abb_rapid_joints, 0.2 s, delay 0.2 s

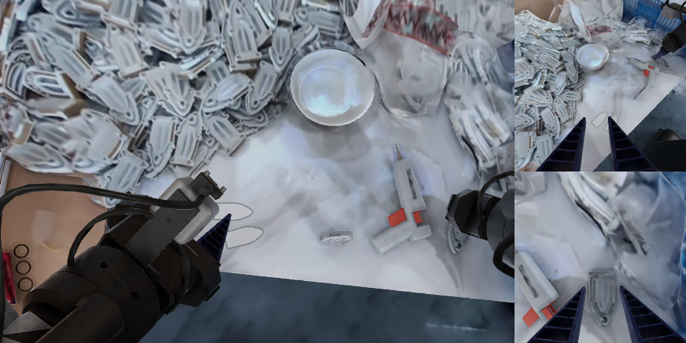R joints -20 -33 45 -109 -14 83 -25, 311 -169 23, 34 -6 -94, -19 -98 0, 46. L joints 36 71 -13 -138 26 12 74, 254 197 184, 62 -53 -57, -63 -78 3, 31. Camera 144 235 832, 23 -12 -97, 8 -99 14
T_ROB_R: MoveAbsJ [-19.9,-33.1,44.7,-109.1,-13.5,82.8,-24.6], vmax, fine, tool0;
T_ROB_R: g_MoveTo 46.3;
T_ROB_L: MoveAbsJ [35.5,71.4,-12.9,-138.4,25.7,11.8,74.5], vmax, fine, tool0;
T_ROB_L: g_MoveTo 30.8;

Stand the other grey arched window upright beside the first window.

T_ROB_R: MoveAbsJ [-19.8,-32.8,45.0,-108.0,-13.2,81.9,-24.8], vmax, fine, tool0;
T_ROB_R: g_MoveTo 47.0;
T_ROB_L: g_MoveTo 29.7;
